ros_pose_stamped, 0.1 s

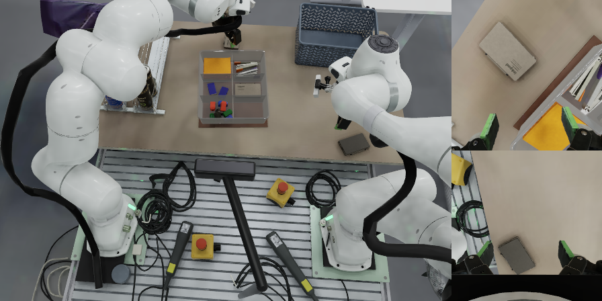R 292 -338 131, 0 0 -100, 99 -11 0, 84. L 622 46 95, 13 -3 -99, -69 -72 -7, 83. Camera -281 -1 1082, 41 2 -91, 6 -100 1
right_pose: {position: {x: 0.2923, y: -0.3385, z: 0.1308}, orientation: {x: -0.746, y: -0.666, z: -0.001, w: 0.001}}
right_gripper: {position: 0.0836}
left_pose: {position: {x: 0.6223, y: 0.0465, z: 0.0948}, orientation: {x: -0.926, y: 0.371, z: -0.065, w: 0.012}}
left_gripper: {position: 0.0831}

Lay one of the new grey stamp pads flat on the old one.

right_pose: {position: {x: 0.2922, y: -0.3385, z: 0.1308}, orientation: {x: -0.746, y: -0.666, z: 0.000, w: 0.001}}
right_gripper: {position: 0.0835}
left_pose: {position: {x: 0.6824, y: 0.0267, z: 0.0760}, orientation: {x: -0.976, y: 0.190, z: -0.107, w: 0.010}}
left_gripper: {position: 0.0829}
